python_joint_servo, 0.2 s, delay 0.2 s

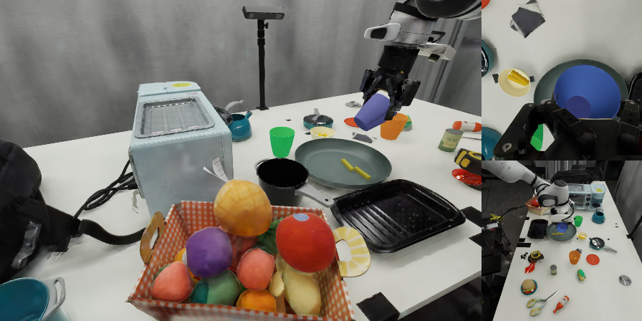R joints -37 36 25 -102 -12 138 -78, 651 -144 149, 6 10 -99, -94 33 -3, 74. Camera 398 512 386, 68 -52 -52, -62 -78 -4
arm.servo_j([-0.641, 0.635, 0.434, -1.781, -0.210, 2.415, -1.362])
arm.gripper.move(0.074)

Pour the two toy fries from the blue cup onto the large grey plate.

arm.servo_j([-0.396, 0.675, 0.196, -1.727, -0.532, 2.315, -1.103])
arm.gripper.move(0.034)
